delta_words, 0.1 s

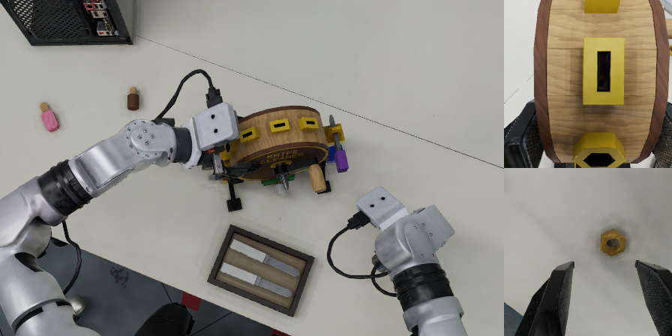R 218 889 140, -3 100 -3, 83 4 56, 45. L -2 787 287, 84 51 18, 20 1 -98, 62. Camera 942, 0 95 30, 100 0 0

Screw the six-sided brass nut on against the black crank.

R right 8 up 6 away 6 tipaway 2 cw 1 tipright 1 open 1 L right 0 tipaway 0 close 40
